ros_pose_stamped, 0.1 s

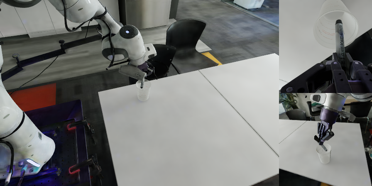R 576 237 174, 30 26 -92, -65 76 0, 16. Camera 305 -431 771, 24 65 -72, 94 -34 0
pose: {position: {x: 0.5764, y: 0.2372, z: 0.1744}, orientation: {x: -0.340, y: 0.918, z: 0.073, w: 0.191}}
gripper: {position: 0.0157}

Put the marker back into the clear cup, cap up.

pose: {position: {x: 0.5772, y: 0.2310, z: 0.1321}, orientation: {x: -0.347, y: 0.909, z: 0.081, w: 0.218}}
gripper: {position: 0.0004}
